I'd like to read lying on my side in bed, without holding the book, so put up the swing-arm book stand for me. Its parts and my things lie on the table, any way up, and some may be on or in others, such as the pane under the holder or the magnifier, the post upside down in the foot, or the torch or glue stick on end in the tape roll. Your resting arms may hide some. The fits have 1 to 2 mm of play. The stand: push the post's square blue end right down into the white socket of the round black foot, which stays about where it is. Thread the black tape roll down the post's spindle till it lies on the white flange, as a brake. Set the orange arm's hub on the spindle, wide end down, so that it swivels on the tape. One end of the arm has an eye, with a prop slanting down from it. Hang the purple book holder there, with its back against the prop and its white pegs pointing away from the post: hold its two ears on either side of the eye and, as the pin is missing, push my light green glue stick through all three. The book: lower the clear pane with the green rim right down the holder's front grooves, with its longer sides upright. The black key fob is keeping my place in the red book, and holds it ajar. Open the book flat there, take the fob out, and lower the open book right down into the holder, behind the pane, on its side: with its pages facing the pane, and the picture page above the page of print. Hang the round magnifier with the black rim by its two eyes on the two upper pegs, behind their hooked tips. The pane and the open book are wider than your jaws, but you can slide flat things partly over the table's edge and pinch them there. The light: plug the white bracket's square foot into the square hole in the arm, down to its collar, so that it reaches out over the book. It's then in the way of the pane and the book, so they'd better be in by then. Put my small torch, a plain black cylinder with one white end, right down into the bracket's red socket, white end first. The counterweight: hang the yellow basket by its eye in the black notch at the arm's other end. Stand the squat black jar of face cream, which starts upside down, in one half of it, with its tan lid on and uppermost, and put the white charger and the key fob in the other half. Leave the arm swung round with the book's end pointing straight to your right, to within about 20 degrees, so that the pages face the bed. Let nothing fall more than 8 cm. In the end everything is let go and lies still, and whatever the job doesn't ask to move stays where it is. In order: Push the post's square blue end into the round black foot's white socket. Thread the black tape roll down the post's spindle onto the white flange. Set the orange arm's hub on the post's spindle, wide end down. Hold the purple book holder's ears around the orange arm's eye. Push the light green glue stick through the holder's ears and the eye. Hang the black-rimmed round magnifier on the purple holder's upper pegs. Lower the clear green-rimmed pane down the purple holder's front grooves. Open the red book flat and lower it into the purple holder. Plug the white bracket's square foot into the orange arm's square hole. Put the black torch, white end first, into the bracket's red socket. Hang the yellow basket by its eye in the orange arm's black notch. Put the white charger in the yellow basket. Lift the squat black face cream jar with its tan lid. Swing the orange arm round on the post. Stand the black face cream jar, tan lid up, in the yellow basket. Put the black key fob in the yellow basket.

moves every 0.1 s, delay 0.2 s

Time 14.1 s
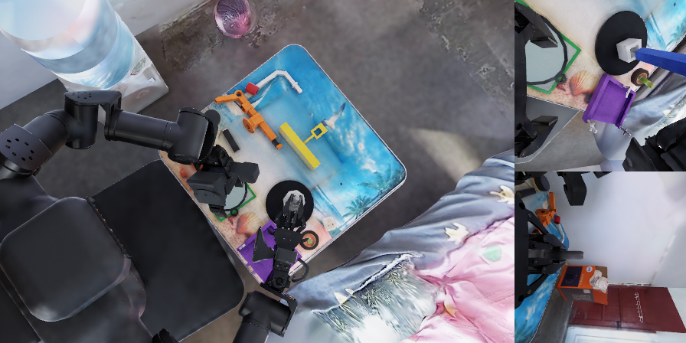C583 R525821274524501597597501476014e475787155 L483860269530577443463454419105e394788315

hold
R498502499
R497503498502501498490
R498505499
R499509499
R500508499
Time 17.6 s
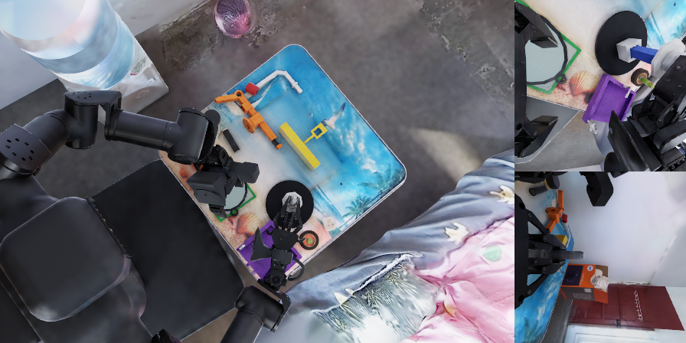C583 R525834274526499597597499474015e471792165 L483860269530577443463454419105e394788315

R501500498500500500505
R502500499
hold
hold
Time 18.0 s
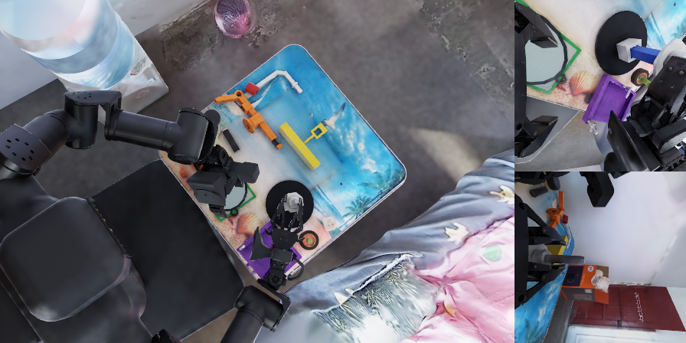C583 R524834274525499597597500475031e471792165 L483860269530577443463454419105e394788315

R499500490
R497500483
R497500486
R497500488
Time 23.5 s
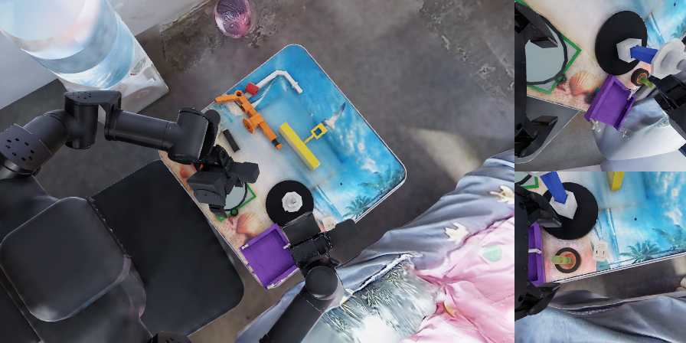C583 R538859245507599508541504409087e495782176 L483860269530577443463454419105e394788315

R501507499496502504500
R502506499496502503500
R502506499496502503500
R500504500497501502500
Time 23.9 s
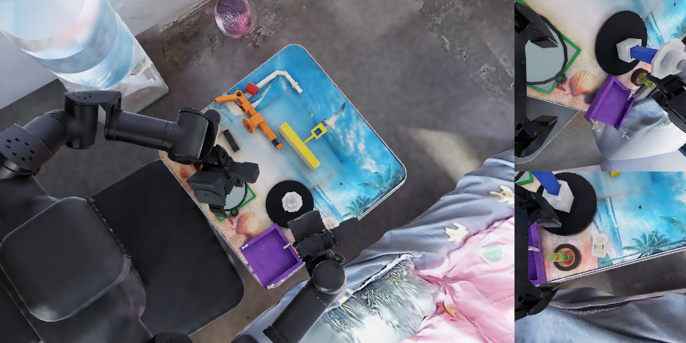C583 R538862244502600502538501408087e497782181 L483860269530577443463454419105e394788315

hold
hold
hold
hold
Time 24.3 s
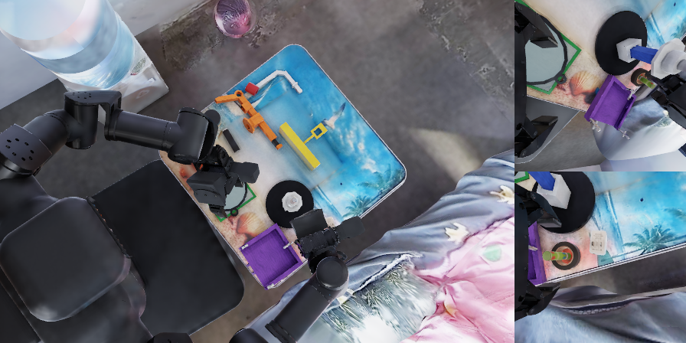C583 R538863244501600500537500407087e498782183 L483860269530577443463454419105e394788315

R500509499
R500519498500501500500
R500521498
R499518499
R500515500
R500514500
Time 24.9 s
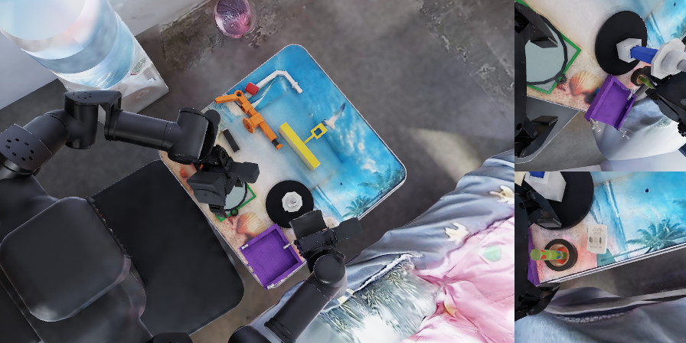C583 R538871244501600500537500407087e498782185 L483860269530577443463454419105e394788315

R500508500
R501503500
R501500500501500500460
R501500500500500500460
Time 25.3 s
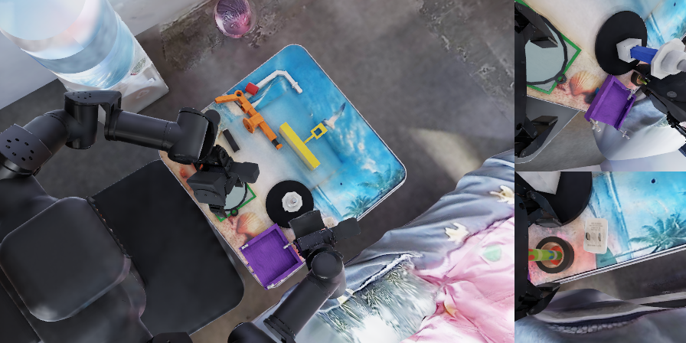C583 R538873244500600501537501407083e498782187 L483860269530577443463454419105e394788315

R501502497499500499460
R499504491498500500460
R497505492498501500460
R497505492498501500460
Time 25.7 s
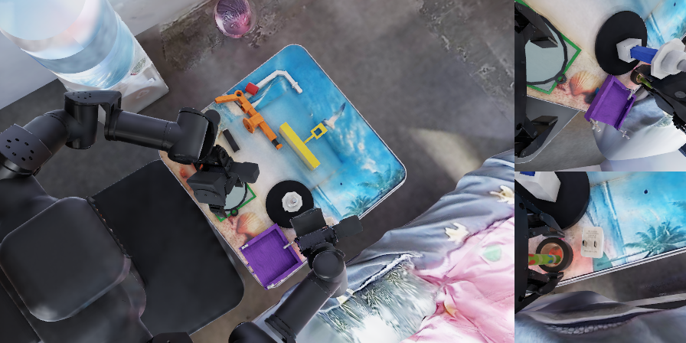C583 R539871246501600502537502407057e498782187 L483860269530577443463454419105e394788315

R497505494498500500460
R497498494
R497491494
R498483497
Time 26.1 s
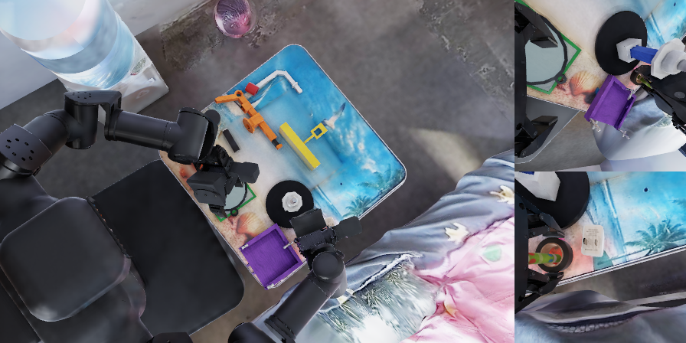C583 R539871244501600500537500407057e498782186 L483860269530577443463454419105e394788315

R501478500
R501475500
R501473499
R501471499
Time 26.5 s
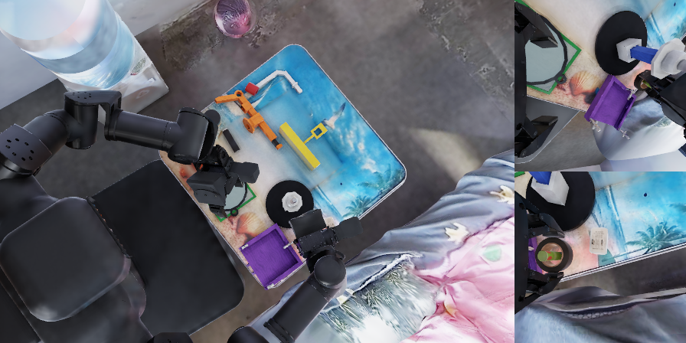C583 R538863244501600499537499407057e497782183 L483860269530577443463454419105e394788315

R501471499
R501483500
R501495500e504496495
Re503497496
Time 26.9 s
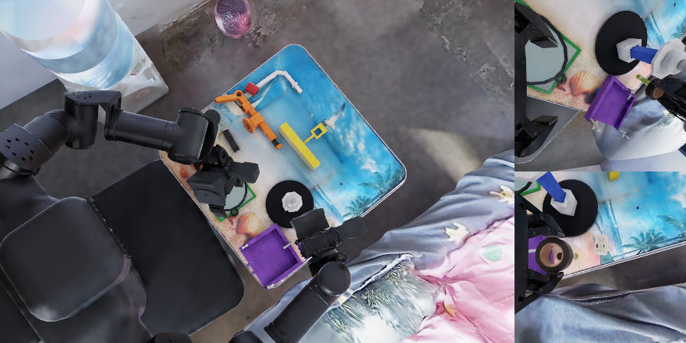C583 R538853244501600500536500407057e497782181 L483860269530577443463454419105e394788315

hold
hold
hold
R498478506501501500490
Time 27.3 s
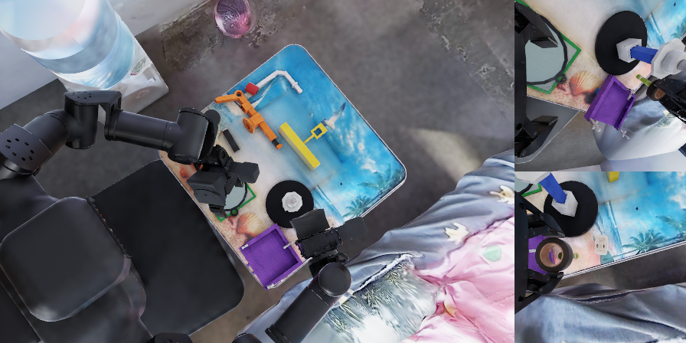C583 R538853244501600500537500407057e498780179 L483860269530577443463454419105e394788315

R495456511501503500490
R493448518502504500490
R492450516500503499490e537456477
R491451518499503498490
R491451520499503498490
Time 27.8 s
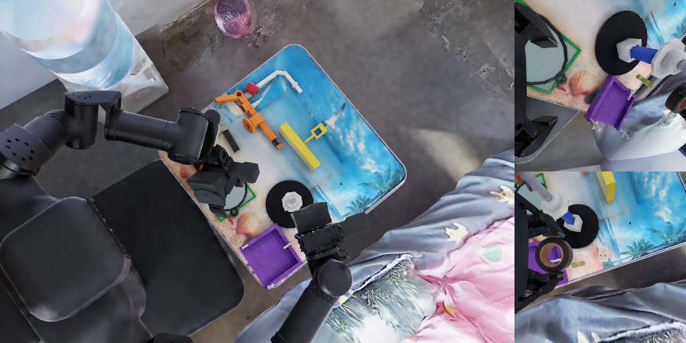C583 R535834250498600502530503405057e505773175 L483860269530577443463454419105e394788315

R487454528500505498490e529458507
R487458532500506498490e526459515
R488477528500504498490
R493494520500503498490
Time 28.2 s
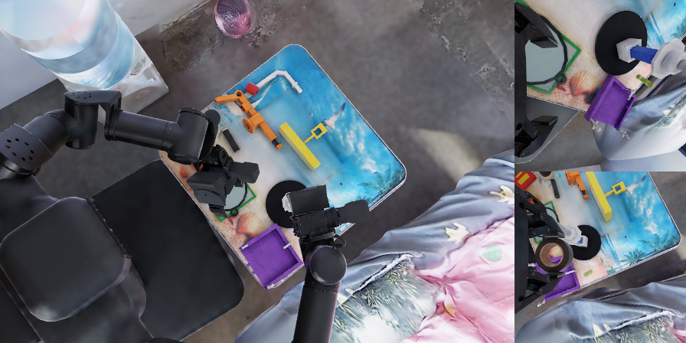C583 R529815262500600502520502402057e515759175 L483860269530577443463454419105e394788315

R492504513
R494504510500502500490e505491508
R496503508e507486507
R499501506500502499490
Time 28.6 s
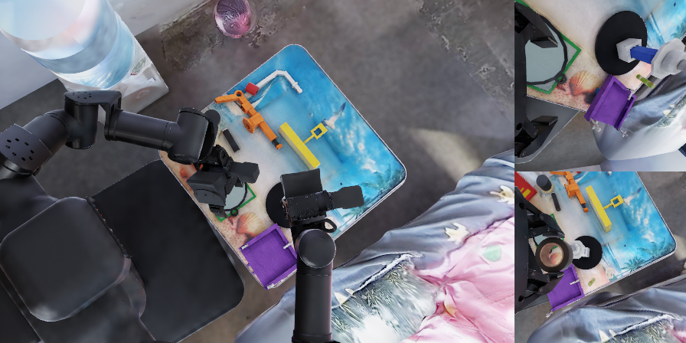C583 R526816267500600502517502401057e518755180 L483860269530577443463454419105e394788315

R498501507
R496502507500502500490
R496502507e506488507
R498502505e507483506
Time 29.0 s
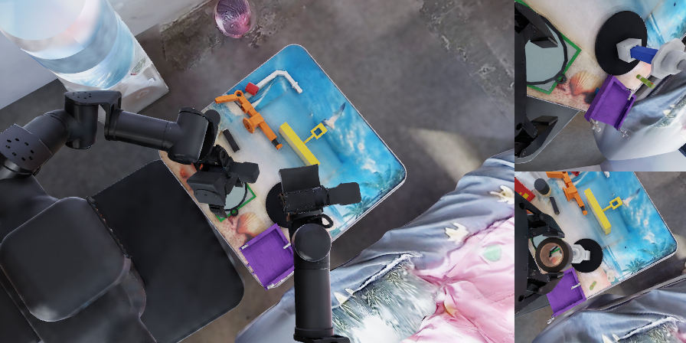C583 R525816270500600502514502401057e520752182 L483860269530577443463454419105e394788315

hold
R502499500
hold
hold
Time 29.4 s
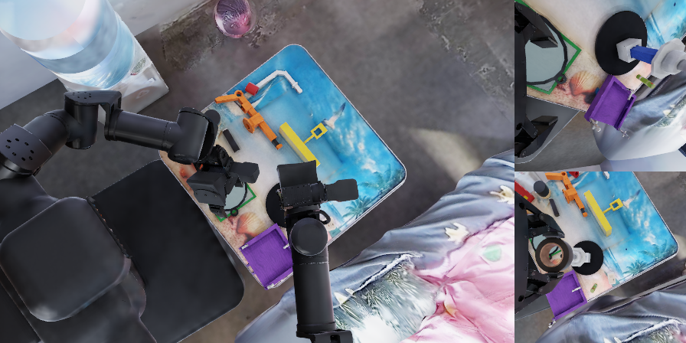C583 R525817271501600502515502401057e521749184 L483860269530577443463454419105e394788315

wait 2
R500511500
R500521500
R499529498
R498529498499501500490
R499529498e500502505
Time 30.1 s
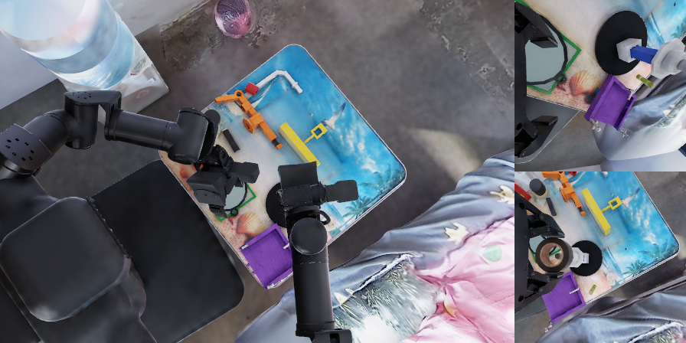C583 R525823271501600503514503401057e520751185 L483860269530577443463454419105e394788315

R498526499e500499506
R500517498
R500513500
R500512500
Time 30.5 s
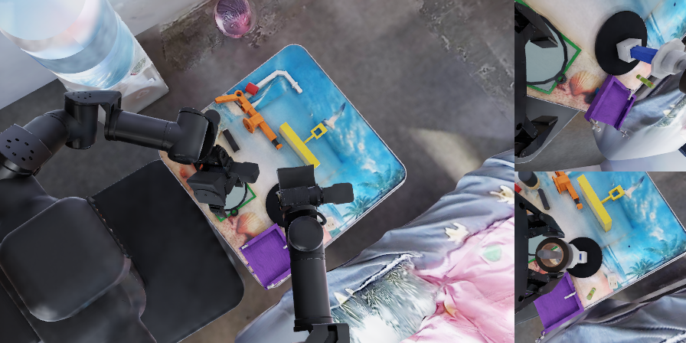C583 R525832271501600502513502401057e520752186 L483860269530577443463454419105e394788315

R499512499
R499511499
R499510500
R498508500
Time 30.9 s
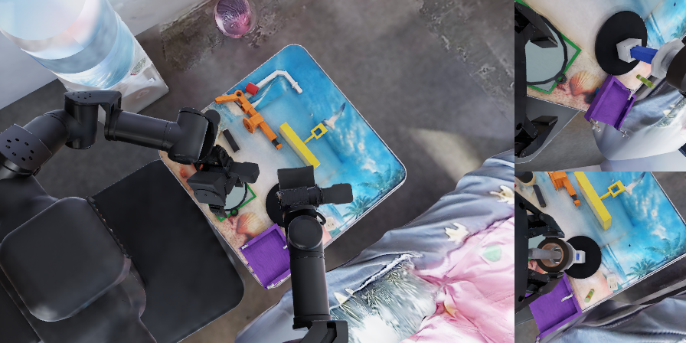C583 R525836271501600502513502401057e519753187 L483860269530577443463454419105e394788315

R498508499e501497503
R499508499e501497503
R500507499
R500503501
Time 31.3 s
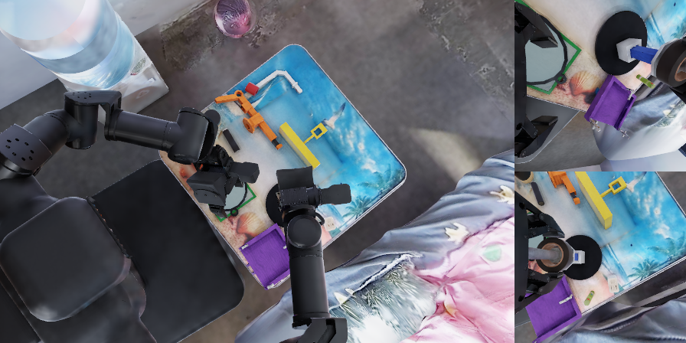C583 R525839271501600502513502401057e519753188 L483860269530577443463454419105e394788315

hold
hold
hold
R499501500500500500520
R499501500500500500520
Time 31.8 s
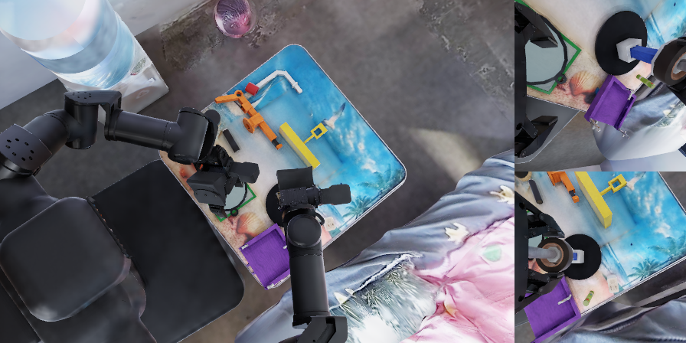C583 R525840271501600502513502401057e519753189 L483860269530577443463454419105e394788315

R499501500500500500518
R499501500500500500506
hold
hold
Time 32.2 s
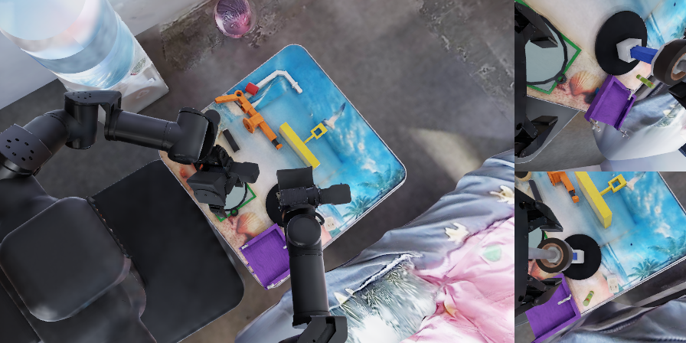C583 R525840271501600502513502401076e519753189 L483860269530577443463454419105e394788315

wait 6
R500497500 L501500506501497501495
R500493500 L502500512503494502495
R501491500 L503499514503493502500
R503490500 L503499512502493502500
R502490500 L503499512502493502500
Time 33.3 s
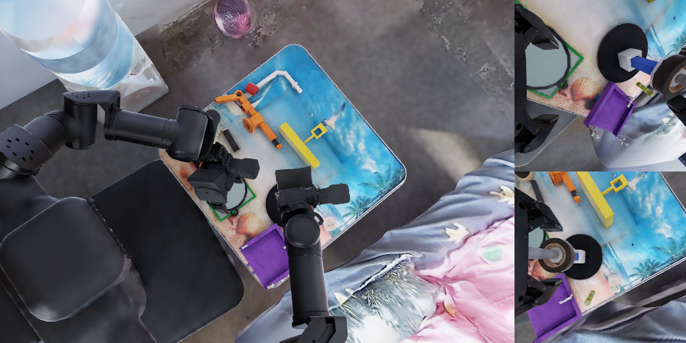C583 R524839271501600502513502401076e519753188 L483861274532579448470457415100e393788315

R502488500 L502499512502493502495
R502485500 L502499512502493502495
R502483500 L502499513502493502500
R502483501 L503499512502493502500
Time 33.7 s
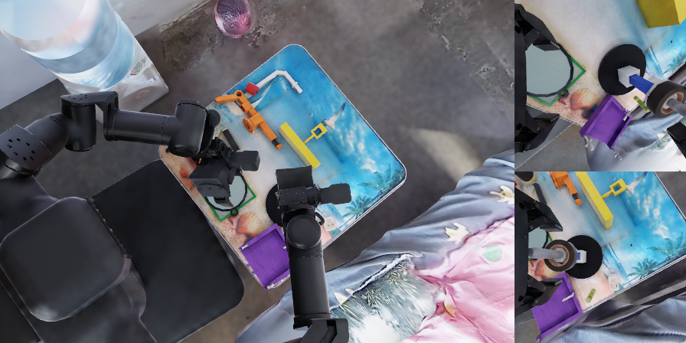C583 R524835271501600502513502401076e520751187 L484861280535582455480460411097e393789313

R502484501e505488498 L503499513502493502500
R502489500e504489499 L502499512502494502495
R503495500 L501500514502493502495
R502499499 L502500513502493502500
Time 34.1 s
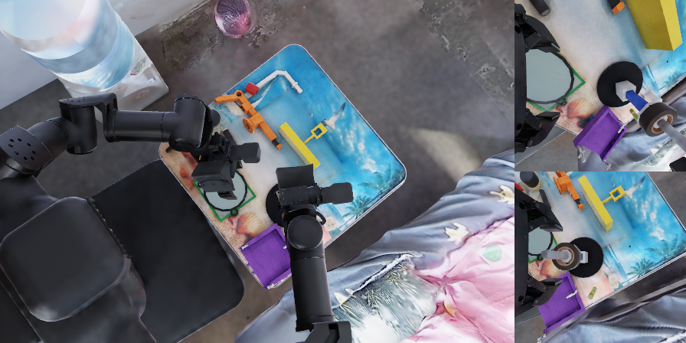C583 R525829271501600502513502401076e521749187 L486860287536585463491463407093e393790312

L502501513502493502500e500499502
L502500513502493502500e501498504
L502500516503493502495
L502500515502493502495
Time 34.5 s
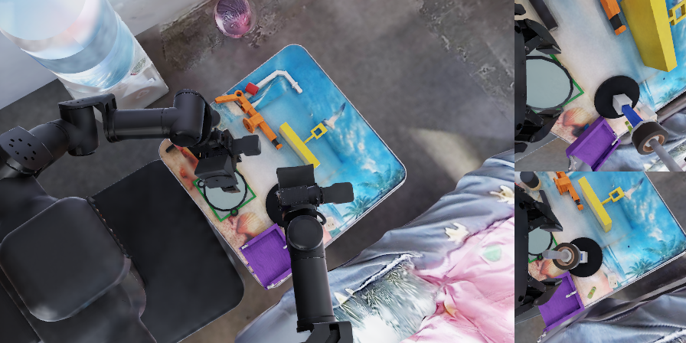C583 R525829271501600502513502401076e521748186 L486860291537587469500466406091e393790311

L502500513502493502500
Re502494501 L501501513502493502500
Re502493501 L502500512502493502500e502497505
L501501513502493503495e502496507
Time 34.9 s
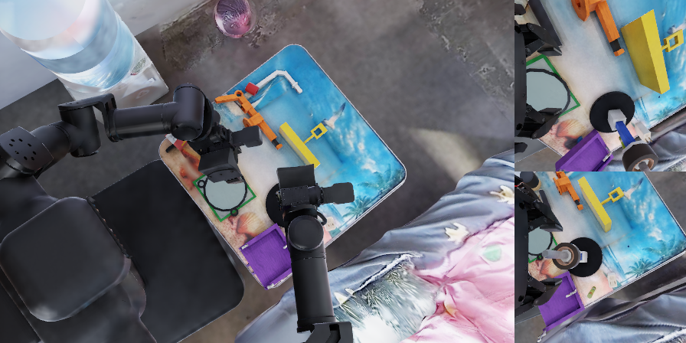C583 R525829271501600502513502401076e522747187 L487860298538589476510470405086e394790311

L501501516503493503495
L502500515503493502500
L503499513502493501500
L501501513502493502500e502497505
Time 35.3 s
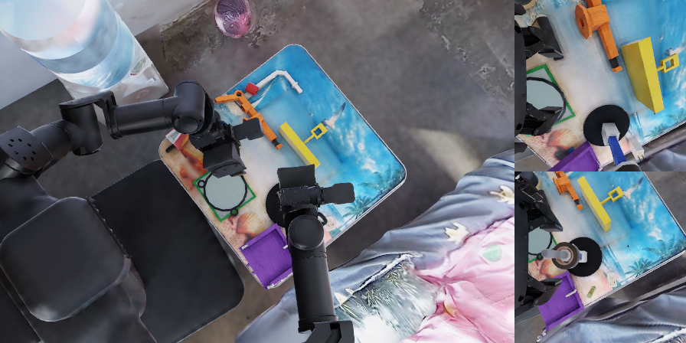C583 R525829271501600502513502401076e522746187 L488860304537592484521475405082e395790312

L501501513502493502500e502495508
L501501516503494503500
L502500514502494503500
L503499514502493502500
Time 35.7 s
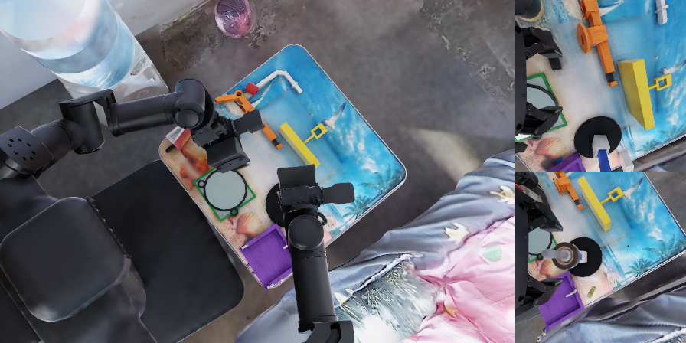C583 R525829271501600502513502401076e522746187 L488861310535593491531480407082e396789312

L503499515503493501500
L503500514502493502500e502496506
L502500512502493502500e503495507
L501500514503494502500
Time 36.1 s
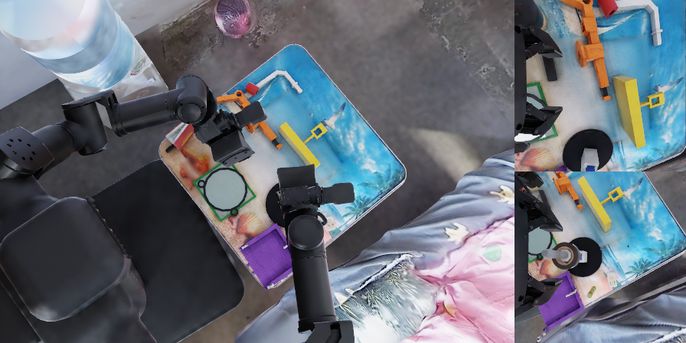C583 R525829271501600502513502401076e522746187 L490860317533594498542484411082e398788312

L501501510502495502500
L502500510502495501500
L503499509501495501500
L502499506501496501500
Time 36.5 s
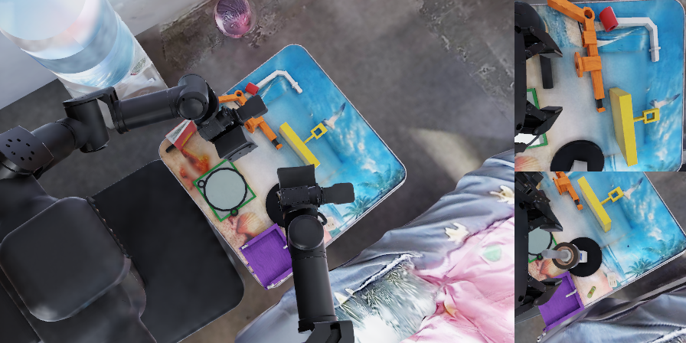C583 R525829271501600502513502401076e522746187 L490860322530595504549489413082e399788313

L502499506501497501500e502496506
L502500506501497501500e501495507
L500501508502497501500
L500501505
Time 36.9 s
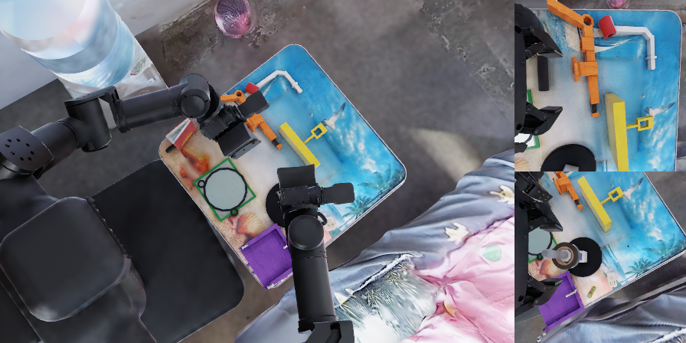C583 R525829271501600502513502401076e522746187 L491860324529596508553491416082e400787314

L500500504500498501500
L500500505501497501500
L502499504
L502500504501498500500
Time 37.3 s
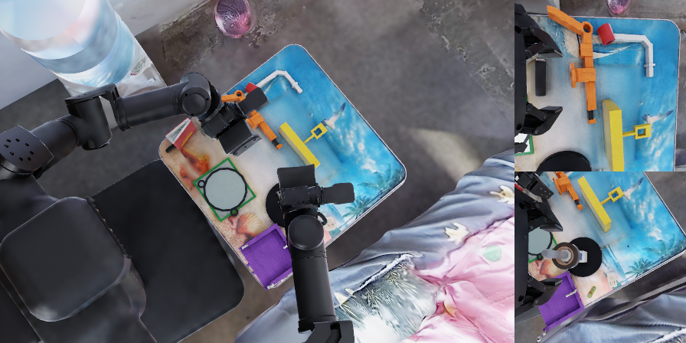C583 R525829271501600502513502401076e522746187 L490860326527596510555492417082e401786314

L501500505501497501500
L502499504e502496506
L502499504500498500500e501495507
L500500506502498501500
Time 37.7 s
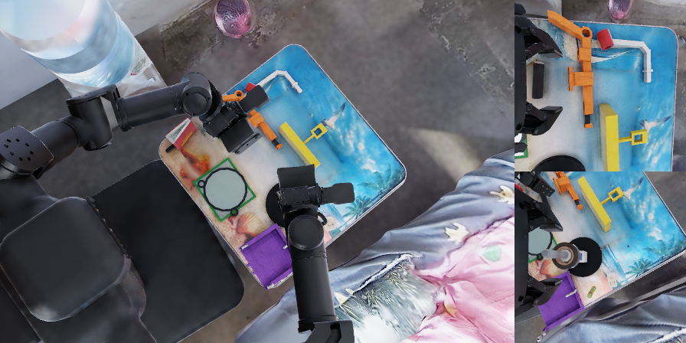C583 R525829271501600502513502401076e522746187 L491860328527596511558493419082e401786314

L500501504501498501500
L501500503501498501500
Re501495501 L501500503
Re501495501 L502499501
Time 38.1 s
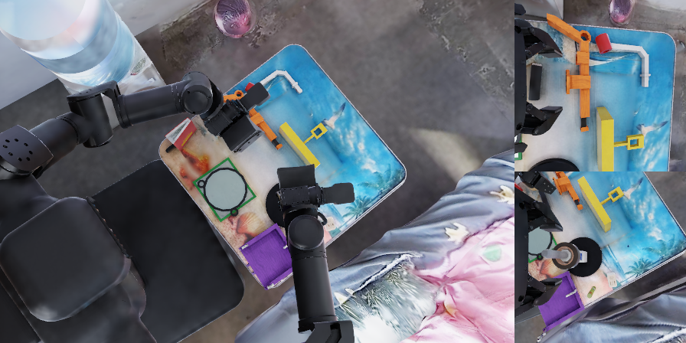C583 R525829271501600502513502401076e522746187 L491860330525596514560496420082e402785316

hold
hold
hold
hold
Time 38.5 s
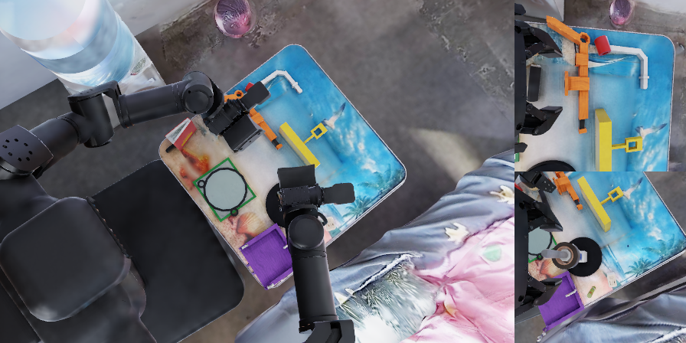C583 R525829271501600502513502401076e522745187 L491860330525596514561496421082e403785315

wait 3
L501506500
L502512500
L502515500500500502500
L501510500
L502509501
L502512502
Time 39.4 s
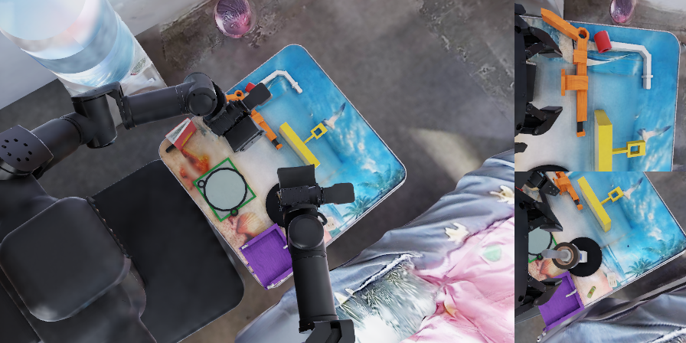C583 R525829271501600502513502401076e522745187 L492864331524596514561496421082e405784315

L501511500
L501510501
L502509501e504495504
L501509501e504495505
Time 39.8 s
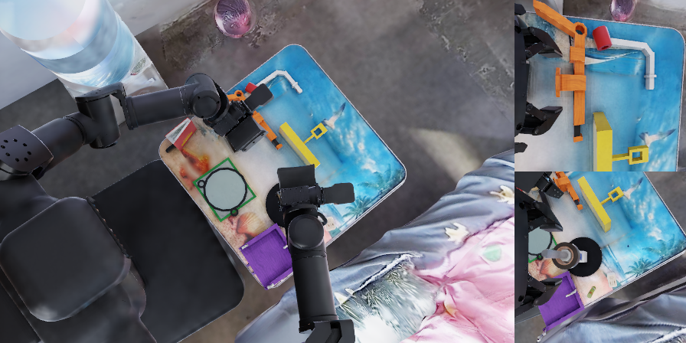C583 R525829271501600502513502401076e522745187 L494869331524596514561496421082e407783315

L499507502
L498504501
hold
L500500500500500500460
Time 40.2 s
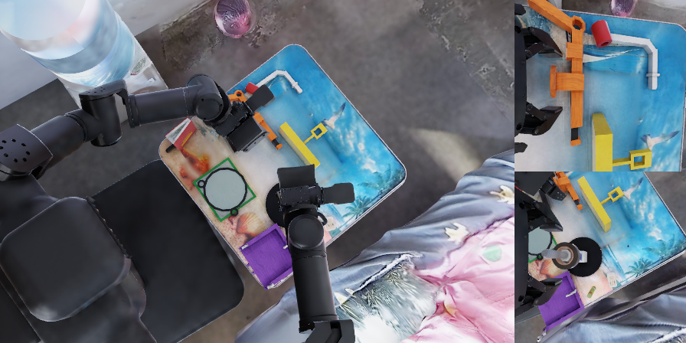C583 R525829271501600502513502401076e522745187 L494871331523596514561496421082e409782316

L500500500500500500460
L500501500500500500460
L500501500500500500460
L499500500500500500460
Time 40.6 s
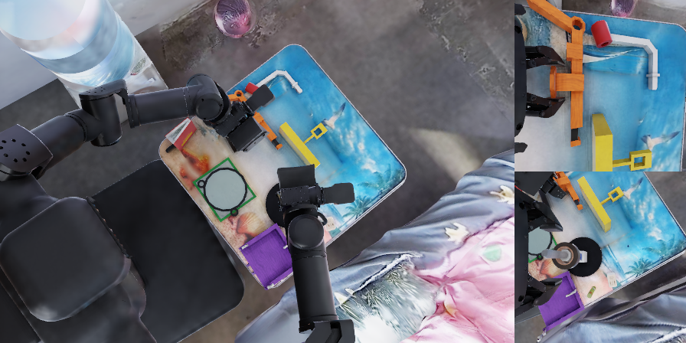C583 R525829271501600502513502401076e522745187 L494871332523596514561496421050e409782316

L499500500500500500460
L499501500500500500460
L499495500
L499489500
